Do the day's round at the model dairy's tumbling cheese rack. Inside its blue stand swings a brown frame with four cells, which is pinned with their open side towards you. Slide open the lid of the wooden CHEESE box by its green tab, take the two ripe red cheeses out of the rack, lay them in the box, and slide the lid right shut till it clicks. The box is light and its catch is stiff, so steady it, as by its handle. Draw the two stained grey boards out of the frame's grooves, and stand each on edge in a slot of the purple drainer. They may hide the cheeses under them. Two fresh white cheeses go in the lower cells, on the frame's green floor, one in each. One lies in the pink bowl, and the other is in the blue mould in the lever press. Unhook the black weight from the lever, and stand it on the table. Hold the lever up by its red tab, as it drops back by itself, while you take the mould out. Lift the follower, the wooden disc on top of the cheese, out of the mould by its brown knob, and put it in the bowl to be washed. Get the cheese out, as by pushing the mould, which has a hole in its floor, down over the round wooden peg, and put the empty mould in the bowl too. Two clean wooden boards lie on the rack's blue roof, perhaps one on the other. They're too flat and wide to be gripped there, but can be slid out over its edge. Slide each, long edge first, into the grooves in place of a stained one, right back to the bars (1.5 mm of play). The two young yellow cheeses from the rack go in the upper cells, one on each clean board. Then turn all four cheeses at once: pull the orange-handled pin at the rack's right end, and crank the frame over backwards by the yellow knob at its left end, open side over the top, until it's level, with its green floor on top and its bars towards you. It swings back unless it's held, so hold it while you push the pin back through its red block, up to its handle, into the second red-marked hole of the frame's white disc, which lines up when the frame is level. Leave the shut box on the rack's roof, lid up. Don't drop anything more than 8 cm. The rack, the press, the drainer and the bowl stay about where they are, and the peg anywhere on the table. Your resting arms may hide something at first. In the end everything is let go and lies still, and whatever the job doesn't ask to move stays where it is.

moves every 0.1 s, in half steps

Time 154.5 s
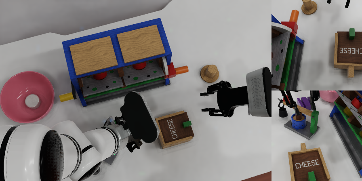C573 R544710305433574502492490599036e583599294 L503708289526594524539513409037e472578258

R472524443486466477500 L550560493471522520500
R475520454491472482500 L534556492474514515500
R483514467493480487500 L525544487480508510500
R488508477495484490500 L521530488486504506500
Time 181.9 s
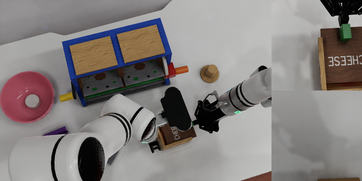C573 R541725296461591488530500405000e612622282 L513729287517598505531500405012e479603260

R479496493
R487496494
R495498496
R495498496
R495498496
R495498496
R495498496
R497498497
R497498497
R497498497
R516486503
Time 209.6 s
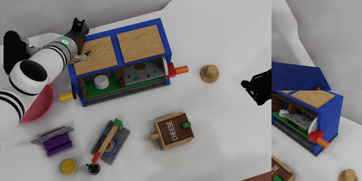C573 R567695316444574536553500585000e638591264 L469690350518572567519430569000e450594255

hold
hold
hold
L498508499
L499516497
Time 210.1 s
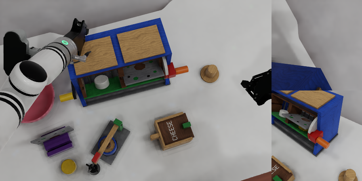C573 R567695316444574536553500585000e638591264 L469691350517572568519430569000e450594255

L501518496
L503516497
L507508485
L510504469
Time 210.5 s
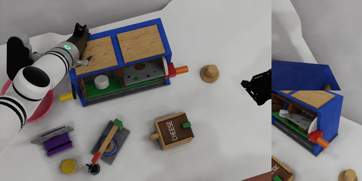C573 R567695316444574536553500585000e638591264 L470694348518572567519430569000e448596254

L508502461
L507500458
L508504461
L508506467
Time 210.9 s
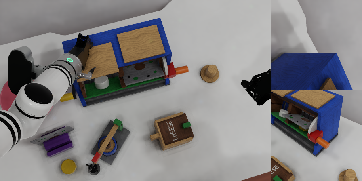C573 R567695316444574536553500585000e638591264 L472693341517571568519430569000e443593252

L505508478
L502508488
L502502492
L502494492
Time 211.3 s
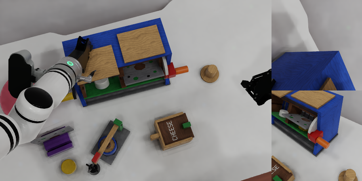C573 R567695316444574536553500585000e638591264 L472692340517571568519430569000e441593250

L518480468501500498524
L531466447505500497524
L528466419525496493518
L514468402543492490500
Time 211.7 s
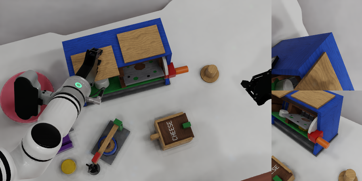C573 R567695316444574536553500585000e638591264 L478685327519561577517421559024e432598241

L497490396548490486500
L494496412555490486500
L495522436550490486500
L499536462546492487500
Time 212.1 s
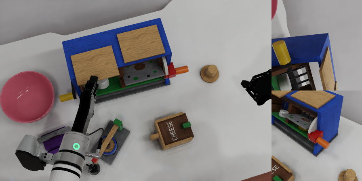C573 R567695316444574536553500585000e638591264 L476685313517525595505403525024e426630215

L503546482538494493500
L508544494531498495500
L510530501522500496500
L510520501513500500500
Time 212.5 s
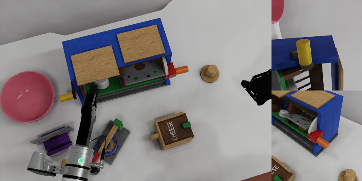C573 R567695316444574536553500585000e638591264 L476692312515506599501400506024e437644211

L508510500506500500500
L504504499
L504502499
L503502499
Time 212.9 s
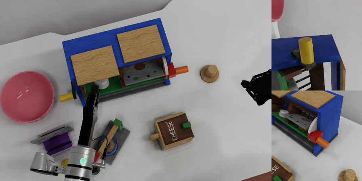C573 R567695316444574536553500585000e638591264 L476693312515503599501400503024e440646212

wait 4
L500500513
L500500527501498498500
L504500541
L509500545
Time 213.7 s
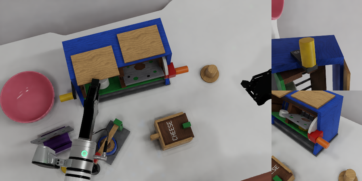C573 R567695316444574536553500585000e638591264 L476693317514503599500400503024e442647214

L510498535
L507498523
L503500511498500499477
L500500506500500500477
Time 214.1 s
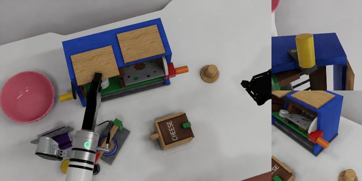C573 R567695316444574536553500585000e638591264 L478693322515503599500400503009e444647218

L499500504500500500488
hold
hold
hold
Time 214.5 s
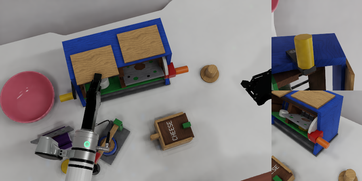C573 R567695316444574536553500585000e638591264 L478693322514503599500400503005e444647218

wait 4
L502498494
L503494490
L499474458496500499496
L493456429492498498496
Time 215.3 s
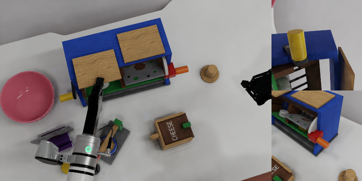C573 R567695316444574536553500585000e638591264 L479690316515506599501400506005e439644214

L498462405474498490496
L511476390455498484496
L516512430447500481496
L514544477449498482496
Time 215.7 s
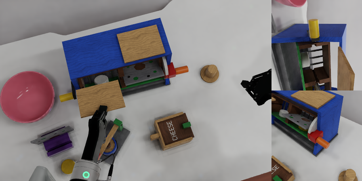C573 R567695316444574536553500585000e638591264 L482689300517532593493406533005e426634205

L509546519466498487496e494480546
L504546539482500492496
L497536537490498497496
L500520525494498498496
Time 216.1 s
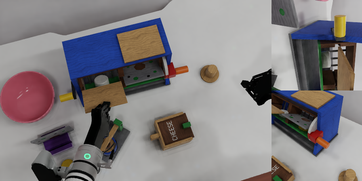C573 R567695316444574536553500585000e638591264 L484700305519548586487415551005e426632214

L502506515
L498498508
L498496506
L496496505
L497496503
L497496503
